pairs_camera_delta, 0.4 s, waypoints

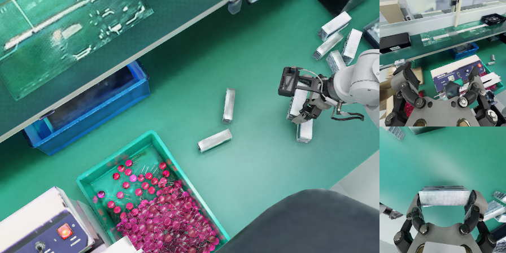R 288 -63 1051, -40 16 90, 30 -91 30, 108. L -437 295 487, -25 -80 54, 97 -25 9, 121. Camera 1060, 0 -31 -95

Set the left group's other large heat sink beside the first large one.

R: position x=+84 y=+49 z=-13 rotation rx=+0.0 ry=-2.7 rz=-9.4 grip=-26
